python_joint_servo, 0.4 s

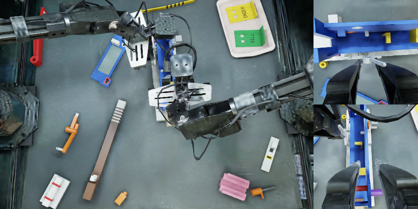R joints 13 18 6 -48 82 116, 58 -47 141, 75 4 -66, 5 -100 -1, 21. L joints 21 12 12 -11 43 25, 146 16 104, 1 -42 -91, -100 -4 1, 19. Camera -199 8 874, 24 0 -97, -4 -100 -1
right.servo_j([0.234, 0.308, 0.101, -0.836, 1.428, 2.020])
right.gripper.move(0.021)
left.servo_j([0.365, 0.212, 0.203, -0.195, 0.744, 0.428])
left.gripper.move(0.019)

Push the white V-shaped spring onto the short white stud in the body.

right.servo_j([0.207, 0.312, 0.127, -0.849, 1.391, 2.028])
right.gripper.move(0.019)
left.gripper.move(0.000)
